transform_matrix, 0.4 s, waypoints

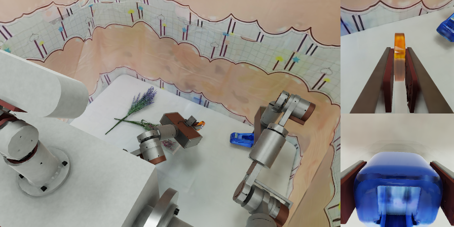R 576 -329 50, 4 1 -100, -97 -25 -5, 54. L 493 -89 119, 75 -35 -57, -42 -91 -1, 8. Camera -35 -224 920, 54 27 -80, 45 -89 0
right matrix: 0.248 -0.968 0.043 0.576 -0.969 -0.247 0.015 -0.329 -0.004 -0.045 -0.999 0.050; gripper: 0.054
left matrix: 0.511 -0.423 0.748 0.493 -0.244 -0.906 -0.345 -0.089 0.824 -0.006 -0.566 0.119; gripper: 0.008

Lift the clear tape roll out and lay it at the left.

right matrix: 0.011 -1.000 0.008 0.557 -1.000 -0.011 0.007 -0.390 -0.007 -0.008 -1.000 0.037; gripper: 0.012
left gripper: 0.000
